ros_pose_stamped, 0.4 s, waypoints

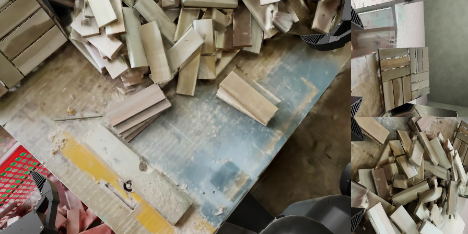R 313 -443 194, 64 34 -69, 52 -85 6, 94. L 473 221 175, 95 -17 -25, -17 -99 0, 94. Camera 221 12 825, 18 -17 -97, -69 -73 0
right_pose: {position: {x: 0.3127, y: -0.4431, z: 0.1942}, orientation: {x: -0.881, y: -0.258, z: -0.387, w: 0.081}}
right_gripper: {position: 0.0944}
left_pose: {position: {x: 0.4733, y: 0.2206, z: 0.1753}, orientation: {x: 0.789, y: -0.066, z: 0.609, w: 0.054}}
left_gripper: {position: 0.0944}

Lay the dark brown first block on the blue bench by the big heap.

right_pose: {position: {x: 0.4173, y: -0.3585, z: 0.2015}, orientation: {x: -0.874, y: -0.423, z: -0.230, w: 0.072}}
